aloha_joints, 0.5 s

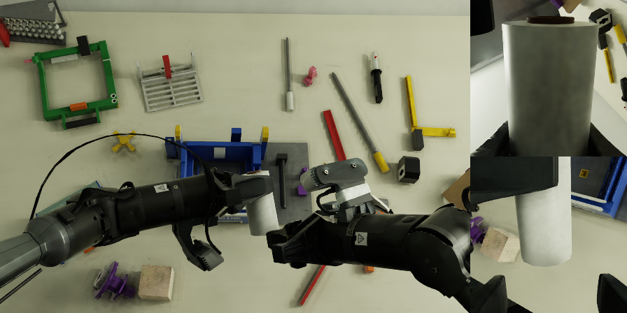R joints 39 61 -50 19 53 12, 175 -96 232, 26 52 -81, 36 -83 -42, 57. L joints -41 92 -41 52 -45 82, 249 -52 216, 30 -93 -22, 36 33 -87, 40. Camera 3 2 849, 42 -3 -91, 0 -100 4
[-0.712, 1.608, -0.708, 0.900, -0.786, 1.435, 0.40, 0.683, 1.061, -0.867, 0.335, 0.917, 0.216, 0.57]

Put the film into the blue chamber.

[-0.712, 1.608, -0.708, 0.900, -0.786, 1.435, 0.00, 0.690, 1.068, -0.874, 0.333, 0.901, 0.208, 0.57]
